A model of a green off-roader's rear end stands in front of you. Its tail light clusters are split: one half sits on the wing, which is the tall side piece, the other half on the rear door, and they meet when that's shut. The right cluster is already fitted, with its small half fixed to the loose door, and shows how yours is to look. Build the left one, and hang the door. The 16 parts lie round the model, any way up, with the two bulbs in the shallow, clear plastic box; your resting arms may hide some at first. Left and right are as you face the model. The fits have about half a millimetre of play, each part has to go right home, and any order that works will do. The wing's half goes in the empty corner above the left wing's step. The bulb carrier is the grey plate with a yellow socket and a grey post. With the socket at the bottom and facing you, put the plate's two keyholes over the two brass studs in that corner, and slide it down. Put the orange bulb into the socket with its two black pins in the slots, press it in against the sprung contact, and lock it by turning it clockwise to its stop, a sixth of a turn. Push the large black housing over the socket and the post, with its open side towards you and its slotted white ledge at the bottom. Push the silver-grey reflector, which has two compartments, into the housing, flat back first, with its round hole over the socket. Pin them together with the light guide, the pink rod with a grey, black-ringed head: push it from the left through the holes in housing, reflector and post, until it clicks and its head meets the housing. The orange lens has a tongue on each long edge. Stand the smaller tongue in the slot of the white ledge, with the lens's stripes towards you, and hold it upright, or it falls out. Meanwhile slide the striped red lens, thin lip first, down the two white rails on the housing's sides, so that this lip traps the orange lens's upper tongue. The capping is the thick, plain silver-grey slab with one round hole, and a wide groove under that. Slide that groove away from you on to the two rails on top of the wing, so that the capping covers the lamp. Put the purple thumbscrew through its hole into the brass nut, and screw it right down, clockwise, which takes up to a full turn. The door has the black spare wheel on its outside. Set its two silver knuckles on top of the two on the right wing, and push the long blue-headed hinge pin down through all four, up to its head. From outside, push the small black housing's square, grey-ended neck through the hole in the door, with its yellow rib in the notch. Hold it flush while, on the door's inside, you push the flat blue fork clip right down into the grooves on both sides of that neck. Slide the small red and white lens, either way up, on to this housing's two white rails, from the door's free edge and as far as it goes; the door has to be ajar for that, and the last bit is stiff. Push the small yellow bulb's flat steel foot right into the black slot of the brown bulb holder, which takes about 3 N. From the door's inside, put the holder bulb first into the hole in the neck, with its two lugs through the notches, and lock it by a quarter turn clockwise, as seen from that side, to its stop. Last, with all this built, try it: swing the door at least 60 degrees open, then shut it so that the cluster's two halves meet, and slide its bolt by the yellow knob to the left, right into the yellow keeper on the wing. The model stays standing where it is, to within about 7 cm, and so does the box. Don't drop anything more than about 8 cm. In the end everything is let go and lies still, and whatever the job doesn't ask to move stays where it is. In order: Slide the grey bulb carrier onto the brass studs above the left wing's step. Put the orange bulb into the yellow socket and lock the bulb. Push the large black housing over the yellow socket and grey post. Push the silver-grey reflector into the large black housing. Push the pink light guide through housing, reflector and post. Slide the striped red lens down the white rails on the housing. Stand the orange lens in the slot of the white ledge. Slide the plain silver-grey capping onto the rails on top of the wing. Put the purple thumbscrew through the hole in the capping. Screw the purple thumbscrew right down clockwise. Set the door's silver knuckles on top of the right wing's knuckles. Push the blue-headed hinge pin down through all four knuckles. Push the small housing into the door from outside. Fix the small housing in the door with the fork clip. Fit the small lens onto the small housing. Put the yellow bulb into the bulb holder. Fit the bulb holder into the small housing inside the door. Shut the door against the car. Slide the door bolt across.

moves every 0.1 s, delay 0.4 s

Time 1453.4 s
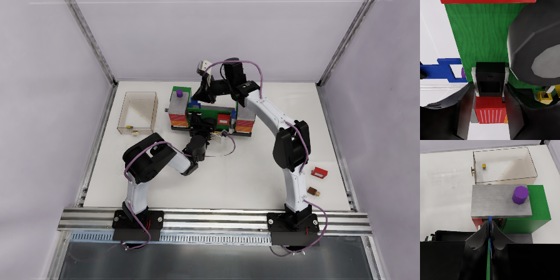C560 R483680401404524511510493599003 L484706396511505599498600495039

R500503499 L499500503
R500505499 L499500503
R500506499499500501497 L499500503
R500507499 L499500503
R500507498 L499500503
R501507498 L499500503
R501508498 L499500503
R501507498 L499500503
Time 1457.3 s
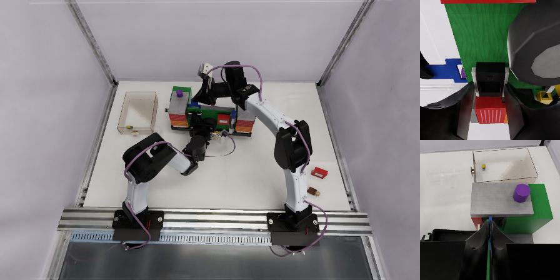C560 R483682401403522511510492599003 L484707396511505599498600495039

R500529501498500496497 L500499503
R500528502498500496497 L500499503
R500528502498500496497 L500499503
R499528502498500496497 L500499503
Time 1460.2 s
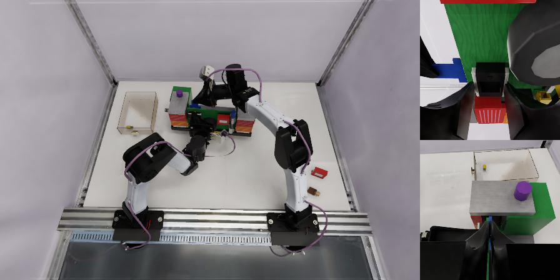C560 R483685401402520510509492599003 L483707397511505599498600495039

R500507501 L500499503
R500506501 L500499503
R500504501 L500499503
R501502501 L500499503
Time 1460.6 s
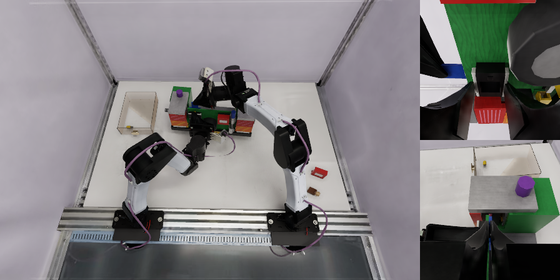C560 R483687401403521510509492599003 L483707397511505599498600495039

L500499503
L500499503
R500500500 L500499503
R500501499 L500499503
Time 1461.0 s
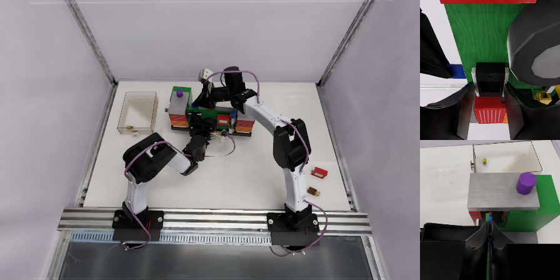C560 R483689401403522510509493599003 L483707397511505599498600495039

R500501499500500500524 L500499503
R500501499500500500524 L500499503
R500500500500500500521 L500499503
R498477507507501504500 L500499503
R498475507507501504500 L500499503
R498476507507501504500 L500499503
R498476507507501504500 L500499503
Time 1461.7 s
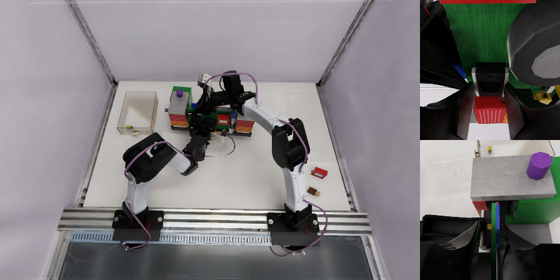C560 R483696398404527508508500600026 L483707397511505599498600495039

R501466506508501504500 L500499503
R504457506509501505500 L500499503
R507452506509501505500 L500499503
R509447505509501505500 L500499503
R510450506509501505500 L500499503
R509453505508501505500 L500499503
R509455506508501506500 L500499503
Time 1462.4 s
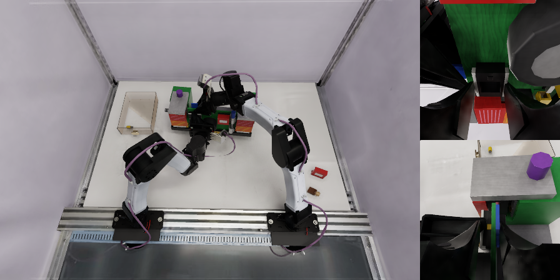C560 R483696398404527507507499600026 L483707397511505599498600495039

R509456506507501506500 L500499503
R509456506508501506500 L500499503
R509456506508501506500 L500499503
R508455506508501506500 L500499503
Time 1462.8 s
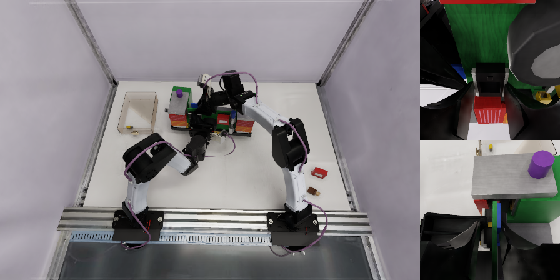C560 R484696398404529507507500600026 L483707397511505599498600495039

R508456506508501506500 L500499503
R508455506508501506500 L500499503
R507457505508501506500 L500499503
R502457506509501507500 L500499503
R497458505511500507500 L500499503
R494463505511499507500 L500499503
R494473504509499506500 L500499503
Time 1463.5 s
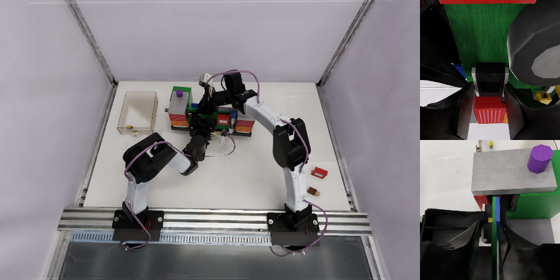C560 R486696398405530507508502600026 L483707397511505599498600495039

R494486504506499504500 L500499503
R495498503503500502500 L500499503
R497503503 L500499503
R497505502 L500499503
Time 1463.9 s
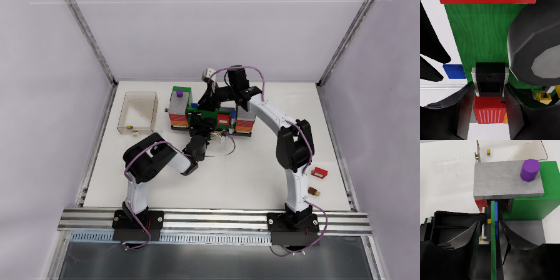C560 R487686399404526509509496600026 L483707397511505599498600495039

R499507501 L500499503
R499507501 L500499503
R500508501 L500499503
R500508501 L500499503
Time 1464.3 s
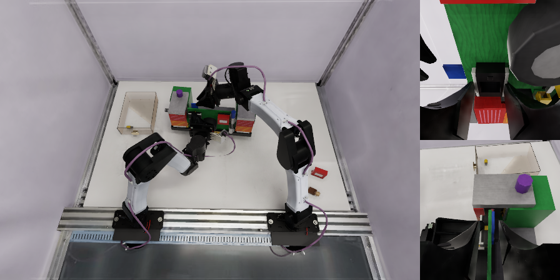C560 R486683400403523510509493599026 L483707397511505599498600495039

R500508501 L500499503
R500508501 L500499503
R501508501 L500499503
R501508501 L499502491501496502490
R500508500 L499504480500493502490
R500508500 L498504479500492503490
R500507500 L499503476500488502490
R501507501 L501502475499485501490
R501505500 L502502474499483501490
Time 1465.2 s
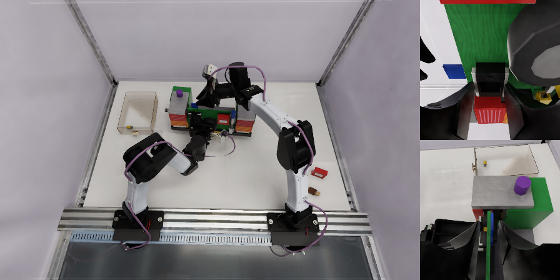C560 R486683400403522510509492599026 L483707396510505599498600495039

R501504500 L503502475499484501490
R501502499 L503502478499487502490
R501502499 L503502483499491502490
R501502499 L504501485499493501490
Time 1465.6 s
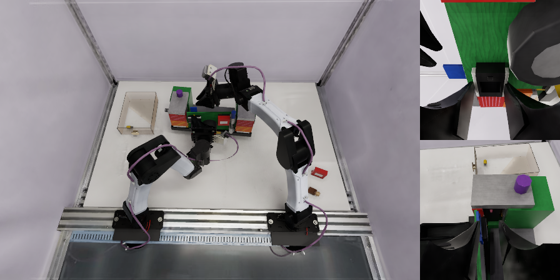C560 R486684400403523510509493599026 L483706390497504600498600496039

R500502499 L504501487499493501490
L504501487499493500490
L504501487499492500490
L504501489499494500490
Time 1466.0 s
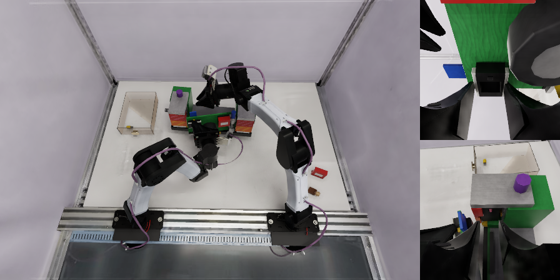C560 R486684400403523511509493599026 L484706384483503598499600496039

L503501492499497500490
L502501495
L502501497
L502501498
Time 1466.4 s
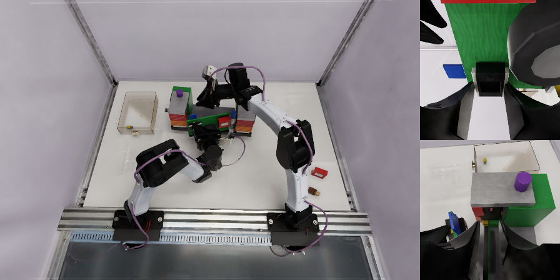C560 R486685400403523511509493599026 L485706381474504597499600496039

L502501498
L502501498
L502501498
L502501498
L502501498
L502501498
L502500498
L502501499
L502500499
L502500499500501500517
L502500499500501500517
L502501499500501501516
L492502498499496501500
L479505500499491502500
